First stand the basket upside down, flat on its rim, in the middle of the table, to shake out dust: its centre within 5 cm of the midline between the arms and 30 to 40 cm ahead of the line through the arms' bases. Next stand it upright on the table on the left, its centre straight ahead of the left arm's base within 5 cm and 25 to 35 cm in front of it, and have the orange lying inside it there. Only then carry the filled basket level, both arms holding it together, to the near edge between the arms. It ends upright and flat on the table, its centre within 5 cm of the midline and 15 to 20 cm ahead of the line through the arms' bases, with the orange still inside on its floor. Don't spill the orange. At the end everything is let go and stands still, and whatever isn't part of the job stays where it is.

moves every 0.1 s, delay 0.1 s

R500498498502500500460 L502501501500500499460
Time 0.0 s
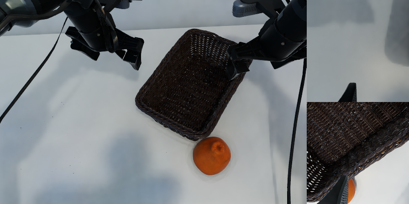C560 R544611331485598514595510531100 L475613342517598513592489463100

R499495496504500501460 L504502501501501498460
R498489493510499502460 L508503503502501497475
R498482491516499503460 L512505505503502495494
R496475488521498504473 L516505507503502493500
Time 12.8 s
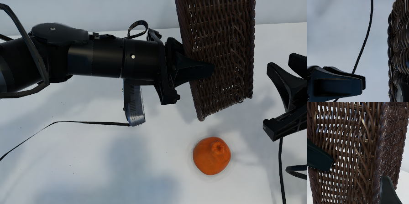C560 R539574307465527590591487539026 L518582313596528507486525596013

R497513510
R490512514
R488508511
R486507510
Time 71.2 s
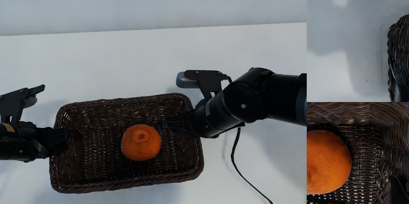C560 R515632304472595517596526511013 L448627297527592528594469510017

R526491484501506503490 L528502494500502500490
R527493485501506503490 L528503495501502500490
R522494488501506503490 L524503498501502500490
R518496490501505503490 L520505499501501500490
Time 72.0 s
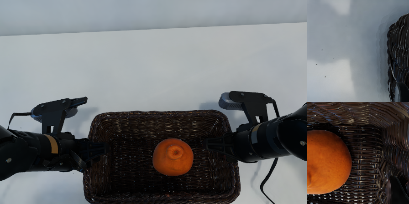C560 R531635295474594520597526504013 L464631293530592526595468502017

R501499498500503504490 L504509501
R499498499500503503490 L503507502500498500490
R497497500500502503490 L500508502
R495497502500502504490 L498509502
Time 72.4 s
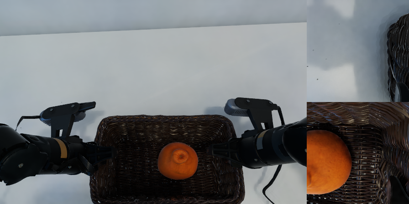C560 R533638294474594520597526503013 L466633293530592526595468501017

R494497502500502504490 L498508502
R493496502500502503490 L497507502
R493497502500502503490 L497507502
R494497502500502503490 L498505502
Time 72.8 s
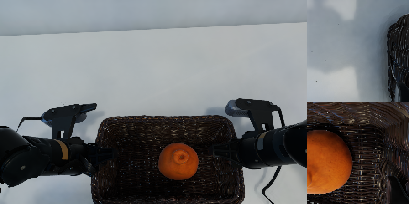C560 R533638294473594521596527503013 L466634293531591527595468501017

R494497502500502503490 L498504502
R494496502500502503490 L498504502
R494496502500502503490 L497504502
R494496502500502503490 L497504502
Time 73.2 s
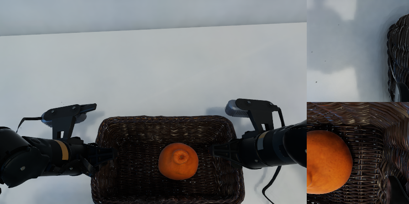C560 R533638294473594521596527503013 L466634293531591527595468501017

R494497502500502503490 L498504502
R494497502500502503490 L498504502
R494497502 L498504502
R494497501500501502540 L497504502499498501540
R494496501500501502540 L497504502499498501540
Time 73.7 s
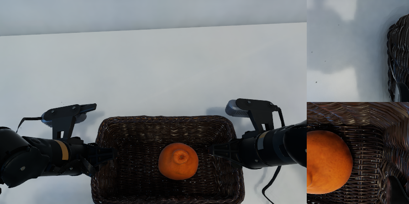C560 R532638296472593523596529503022 L466635293530592527595468502025

R497498499498502501537 L498503502500498501535
R504503492495501498517 L500497504501499499515
R506505491495500497500 L501496504
R506504492495500497500 L501497503
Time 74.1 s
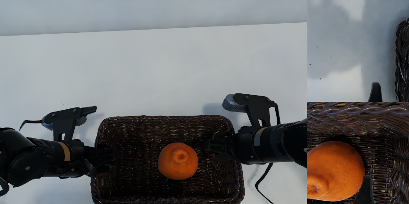C560 R529636297469592524595531503059 L465637293528593525595470505059

R505503494497500498500 L502497502
R503502497 L502497502
R503495498 L500492500
R505490497 L498487499
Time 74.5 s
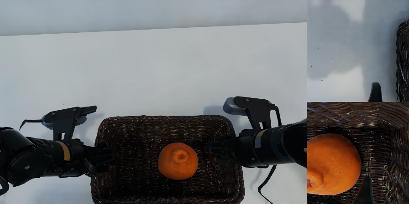C560 R530637295470593522595530501059 L465637293529592525595469504059

R509478495 L493475495
R512468494 L488467491
R516462498 L484462493
R519462501 L481462496
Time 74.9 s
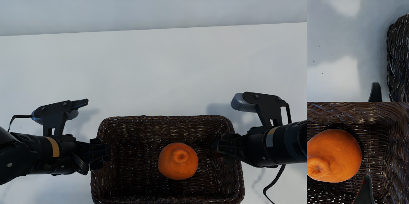C560 R533627293469593522595531501059 L463627292530592527594467504059

R517471503 L483471499
R513479504 L486479500
R507489503 L492489498
R503495502 L496495497
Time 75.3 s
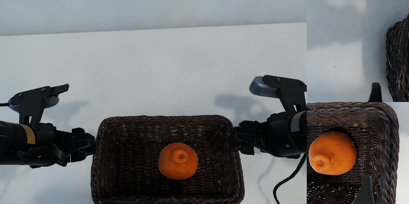C560 R538619295471593522595530501059 L458619293529592526595469504059

R500498501 L499498497
L500498498
R499498501 L500498498
R499498501 L500498498
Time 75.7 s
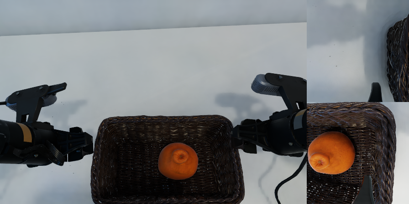C560 R538619295471593522596530501059 L458618293529592526595469504059

L500499498
hold
hold
hold
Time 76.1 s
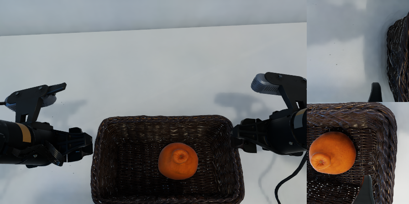C560 R538619295470593522595530502059 L458618292529592525595469504059

hold
hold
hold
hold
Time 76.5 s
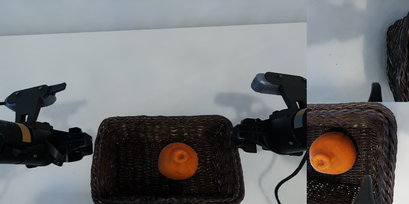C560 R538619295470593522595530502059 L458618292529592525595469504059

hold
hold
hold
hold
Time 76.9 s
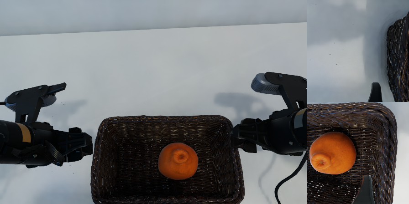C560 R538619295470593522595530502059 L458618292529592525595469504059

hold
hold
hold
hold
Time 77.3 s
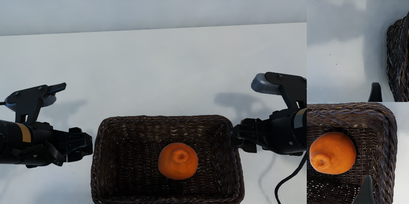C560 R538619295470593522595530502059 L458618292529592525595469504059

done
